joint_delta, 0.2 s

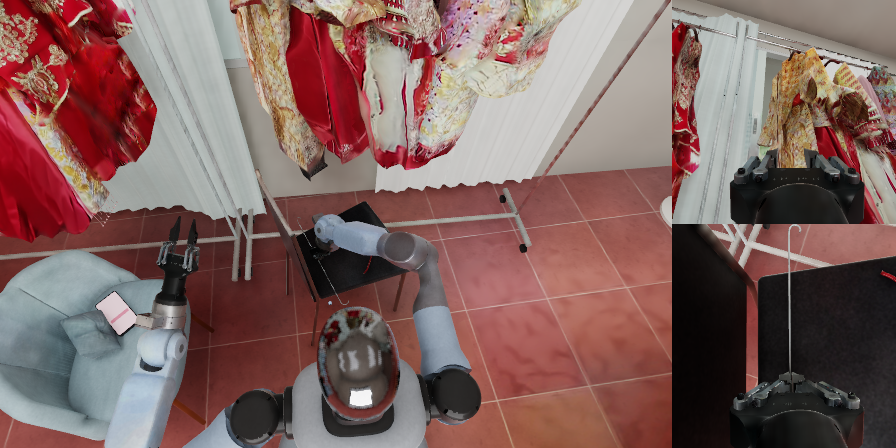R joints -146 -92 78 51 153 -42 22, 626 69 503, 17 18 -97, 36 -93 -11, 3. L joints 135 -32 -113 -134 -92 -25 7, 401 357 1120, 80 -26 54, -31 -95 0, 35. Camera -161 35 1872, 57 -3 -82, -8 -100 -2

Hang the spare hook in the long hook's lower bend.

R501500498502501500498497 L500500500500500500500499
